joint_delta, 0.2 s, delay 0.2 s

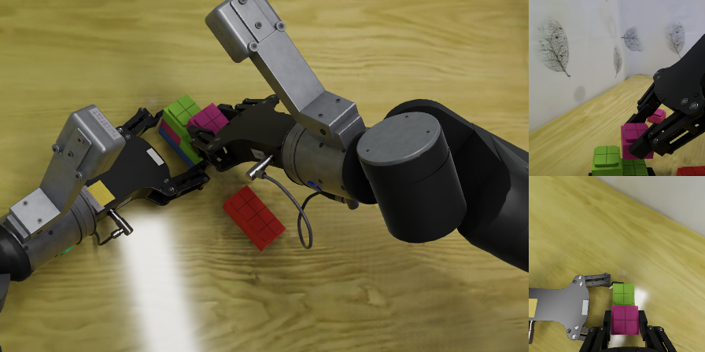R joints 44 21 -67 -100 82 50 -47, 450 79 92, 50 39 -77, 62 -79 0, 31. L joints 3 18 6 -79 -8 -7 -49, 460 102 30, 60 -77 -23, -79 -62 0, 63. Camera 152 199 713, 35 -24 -90, -8 -97 23

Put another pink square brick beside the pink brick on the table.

R418544556419566443318469 L500500500500500500500460
